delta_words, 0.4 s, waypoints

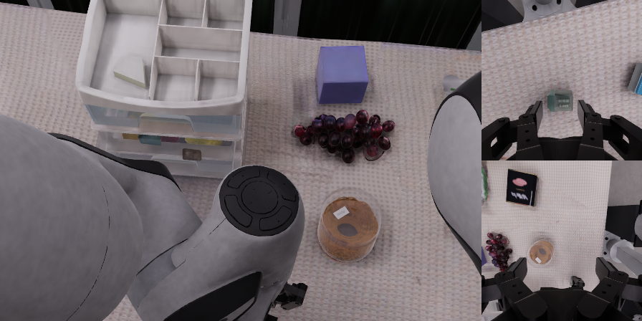R 234 516 215, -1 100 1, -12 1 -99, 85. L 15 784 198, 0 100 1, -94 -1 34, 43. Camera 826, 0 89 46, 100 0 0

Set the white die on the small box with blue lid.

L left 41 up 107 away 38 tipnear 3 ccw 22
